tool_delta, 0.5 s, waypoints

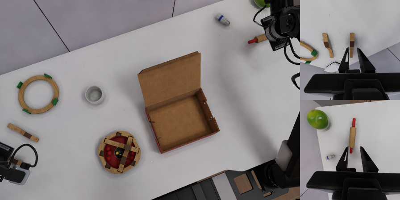R 403 764 427, 25 90 36, 39 25 -88, 34. L -429 789 14, -8 100 4, -40 0 -92, 24. Camera 843, 0 97 26, 100 0 0

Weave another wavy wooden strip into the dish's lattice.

R506491535495502508501 L500499500500500500501
